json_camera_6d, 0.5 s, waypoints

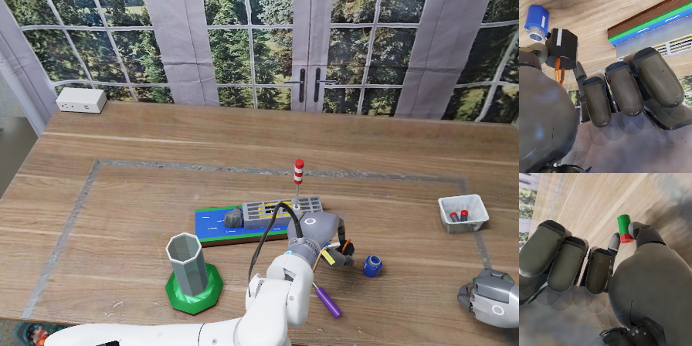R 473 250 885, 19 -20 96, 96 25 -14, 14, tips -53 -150 229, -52 -173 228, -27 -144 133, -6 -146 124, 10 -148 125. L 175 160 849, 42 53 74, -17 -75 64, 34, tips -64 142 223, -63 187 224, -29 150 123, -9 152 120, 9 156 115. Camera 878, 0 -65 -76
{"right": {"position": [0.473, 0.250, 0.885], "rotation": [0.213, -0.947, -0.239, 0.958, 0.251, -0.141], "gripper": 0.014, "thumb": [-0.053, -0.150, 0.229], "index": [-0.052, -0.173, 0.228], "middle": [-0.027, -0.144, 0.133], "ring": [-0.006, -0.146, 0.124], "little": [0.010, -0.148, 0.125]}, "left": {"position": [0.175, 0.160, 0.849], "rotation": [-0.892, 0.393, 0.221, -0.173, -0.751, 0.637], "gripper": 0.034, "thumb": [-0.064, 0.142, 0.223], "index": [-0.063, 0.187, 0.224], "middle": [-0.029, 0.150, 0.123], "ring": [-0.009, 0.152, 0.120], "little": [0.009, 0.156, 0.115]}}

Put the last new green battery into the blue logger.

{"right": {"position": [0.425, 0.224, 0.879], "rotation": [0.717, -0.697, -0.020, 0.695, 0.716, -0.074], "gripper": 0.000, "thumb": [-0.053, -0.150, 0.229], "index": [-0.052, -0.172, 0.228], "middle": [-0.027, -0.144, 0.133], "ring": [-0.006, -0.146, 0.124], "little": [0.010, -0.148, 0.125]}, "left": {"position": [0.175, 0.160, 0.849], "rotation": [-0.892, 0.393, 0.223, -0.172, -0.751, 0.637], "gripper": 0.000, "thumb": [-0.064, 0.142, 0.223], "index": [-0.063, 0.187, 0.224], "middle": [-0.029, 0.150, 0.123], "ring": [-0.009, 0.152, 0.120], "little": [0.009, 0.156, 0.115]}}
